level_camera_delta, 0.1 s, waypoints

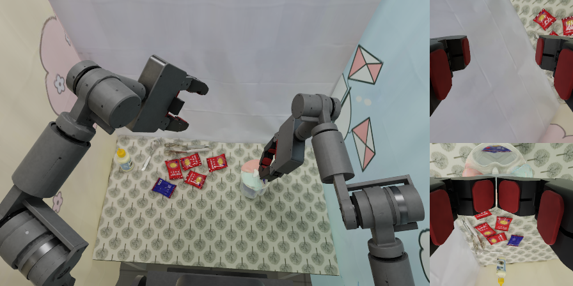R 197 1036 469, -25 97 6, -21 0 -98, 2. L -70 726 542, 32 82 48, -54 57 -62, 106. Camera 1261, 0 87 49, 100 0 0

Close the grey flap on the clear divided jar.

R490501501500499497498 L504499498500500500500
